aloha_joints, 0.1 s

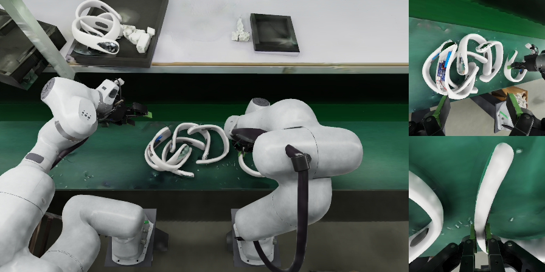R joints 15 2 -11 -155 11 143 6, 341 -236 59, -23 9 -97, -20 -98 -5, 16. L joints -10 -47 14 -156 -25 121 7, 362 196 350, 22 -52 -83, 5 -84 54, 88. Camera -102 -48 1116, 46 0 -89, 0 -100 0
[-0.175, -0.819, 0.250, -2.730, -0.442, 2.112, 0.115, 1.00, 0.261, 0.029, -0.198, -2.707, 0.187, 2.492, 0.113, 0.18]

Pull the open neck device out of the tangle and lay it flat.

[-0.175, -0.819, 0.250, -2.730, -0.442, 2.112, 0.115, 1.00, 0.246, 0.018, -0.202, -2.726, 0.200, 2.491, 0.071, 0.00]
